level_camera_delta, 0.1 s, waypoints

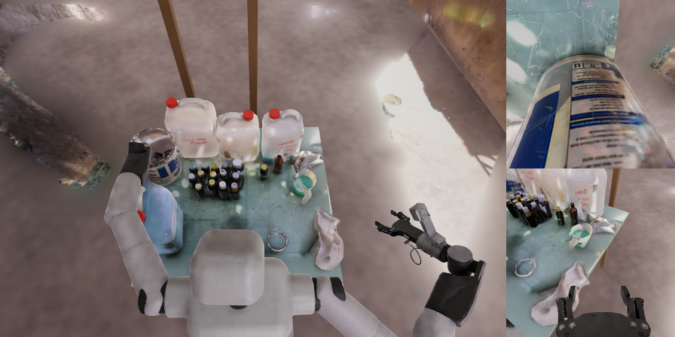R 479 998 352, -43 58 69, 85 2 52, 70. L -479 1174 741, -5 85 52, -100 -8 4, 19. Camera 1298, -1 87 49, 100 1 0

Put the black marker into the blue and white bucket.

L499500500500500500481
